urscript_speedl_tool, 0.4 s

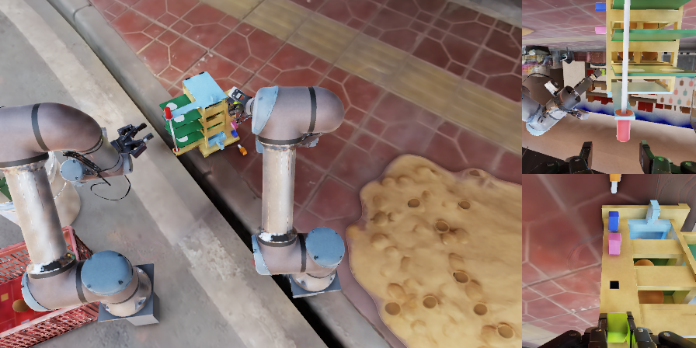R -31 1151 1036, -42 65 63, -83 0 -56, 21. L -359 1119 862, 80 -25 55, -57 0 82, 52. Camera 1546, 5 85 52, 100 -6 0

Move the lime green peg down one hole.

speedl(in_tool([0.039, 0.002, -0.043, 0.00, 0.00, 0.00]), a=5) # right
rq_move(255) # right
speedl(in_tool([0.000, 0.000, 0.000, 0.00, 0.00, 0.00]), a=5) # left
rq_move(103) # left
